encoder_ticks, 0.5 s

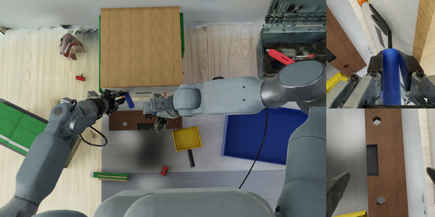R joints 3 72 -94 84 56 -24 -7, 331 71 94, -1 42 -91, 100 0 -1, 99. L joints 72 -51 -12 -97 -143 11 -42, 401 159 157, 39 -52 -76, 82 -17 54, 20. Camera 133 31 1330, 18 -1 -98, -3 -100 0
2084,2862,977,3001,2686,1780,1972,99,2863,1471,1909,943,425,2170,1569,20

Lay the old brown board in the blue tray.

2078,2879,978,2985,2689,1779,1974,100,2863,1471,1909,943,425,2170,1569,0
